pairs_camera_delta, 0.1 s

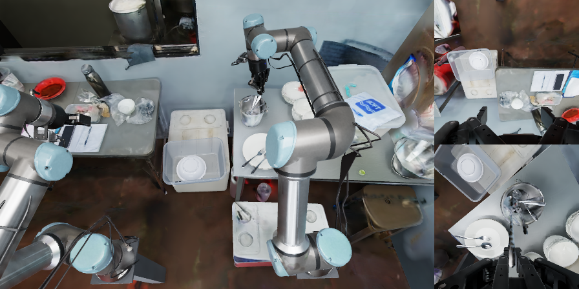R 200 -244 1064, 23 66 72, 65 -66 39, 13. L -487 -72 810, -2 8 100, -100 1 -2, 88. Camera 1054, -2 -55 -84

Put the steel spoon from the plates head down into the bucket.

R: position x=+25 y=-52 z=+24 rotation rx=-7.3 ry=-4.1 rz=-26.5 grip=-13
